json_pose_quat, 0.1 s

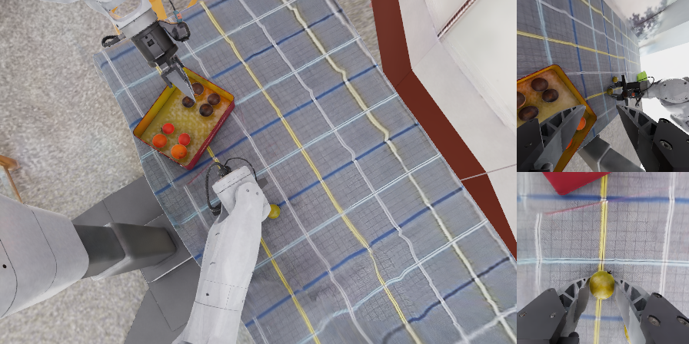R 368 -73 24, -1 16 -99, 100 0 -1, 33. L 390 169 192, 12 -74 -67, -15 -68 72, 51. Camera 360 -189 878, 10 17 -98, 86 -51 0
{"right": {"position": [0.368, -0.073, 0.024], "rotation": [0.059, -0.704, -0.705, -0.054], "gripper": 0.033}, "left": {"position": [0.390, 0.169, 0.192], "rotation": [0.399, 0.912, -0.046, 0.087], "gripper": 0.051}}

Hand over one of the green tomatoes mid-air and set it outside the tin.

{"right": {"position": [0.370, -0.073, 0.049], "rotation": [0.058, -0.704, -0.706, -0.054], "gripper": 0.027}, "left": {"gripper": 0.052}}
